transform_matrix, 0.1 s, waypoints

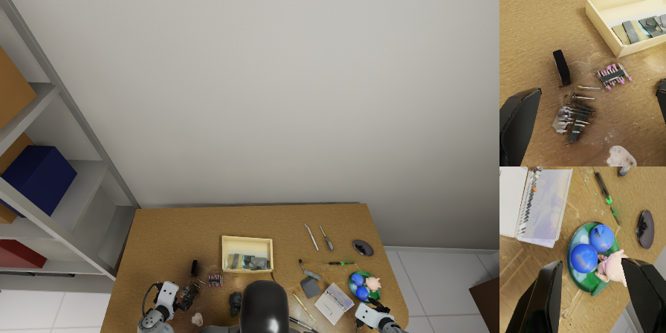R 156 -364 143, 66 13 -74, 71 -43 56, 41. L 153 283 180, 76 -30 -58, -35 -94 3, 82. Camera -64 45 1123, 64 3 -76, 6 -100 1
right matrix: 0.242 0.709 0.662 0.156 0.896 -0.426 0.129 -0.364 0.373 0.562 -0.738 0.143; gripper: 0.041
left matrix: 0.552 -0.346 0.759 0.153 -0.181 -0.938 -0.296 0.283 0.814 0.026 -0.580 0.180; gripper: 0.082

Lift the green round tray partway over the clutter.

right matrix: 0.091 0.726 0.681 0.150 0.988 -0.151 0.030 -0.395 0.125 0.671 -0.731 0.130; gripper: 0.026
